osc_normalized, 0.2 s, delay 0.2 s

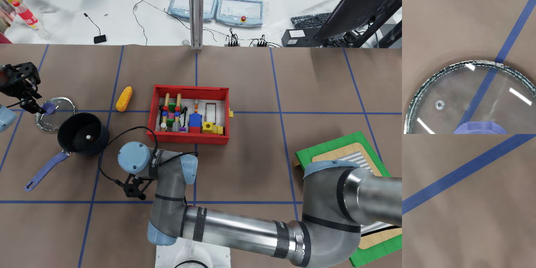R 305 140 23, 0 0 -100, 51 86 0, 37. L 585 633 92, 0 0 -100, -87 -49 0, 76. Camera 188 -20 788, 36 -1 -93, 0 -100 1

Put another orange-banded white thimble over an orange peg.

[0.000, 0.000, 0.000, 0.000, 0.000, 0.000, 0.23, 0.000, 0.000, 0.000, 0.000, 0.000, 0.000, -0.74]
